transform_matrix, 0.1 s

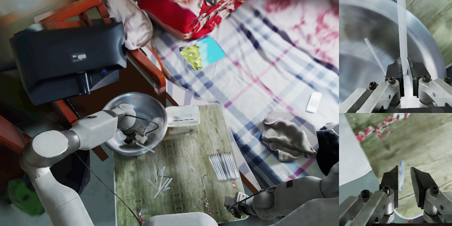R 173 -270 84, 8 21 -97, 93 -36 -1, 19. L 506 165 139, 0 0 -100, -86 50 0, 7. Camera 75 16 1336, 44 -3 -90, -6 -100 0
right matrix: 0.356 0.931 0.078 0.173 0.907 -0.364 0.213 -0.270 0.227 -0.005 -0.974 0.084; gripper: 0.019
left matrix: -0.503 -0.864 -0.001 0.506 -0.864 0.503 -0.003 0.165 0.003 -0.001 -1.000 0.139; gripper: 0.007

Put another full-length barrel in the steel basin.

right matrix: 0.356 0.931 0.078 0.173 0.906 -0.364 0.215 -0.270 0.228 -0.006 -0.974 0.084
left matrix: -0.457 -0.889 0.000 0.538 -0.889 0.457 -0.003 0.179 0.003 -0.001 -1.000 0.134; gripper: 0.000
